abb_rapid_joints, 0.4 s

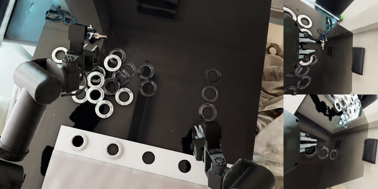R joints -7 -58 51 -123 -65 24 -39, 342 -162 34, 63 23 -75, 35 -94 0, 10. L joints -13 27 -8 -107 53 63 35, 527 263 101, 69 3 -72, 2 -100 -2, 29. Camera 185 3 968, 25 6 -97, 22 -98 0
T_ROB_R: MoveAbsJ [-6.6,-58.0,51.0,-123.3,-64.6,24.4,-39.4], vmax, fine, tool0;
T_ROB_R: g_MoveTo 10.1;
T_ROB_L: MoveAbsJ [-12.8,26.6,-7.8,-107.0,52.8,62.5,34.5], vmax, fine, tool0;
T_ROB_L: g_MoveTo 29.4;

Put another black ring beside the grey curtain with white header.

T_ROB_R: g_MoveTo 0.0;
T_ROB_L: MoveAbsJ [-9.6,6.6,-13.9,-101.4,44.8,51.9,53.2], vmax, fine, tool0;
T_ROB_L: g_MoveTo 29.9;
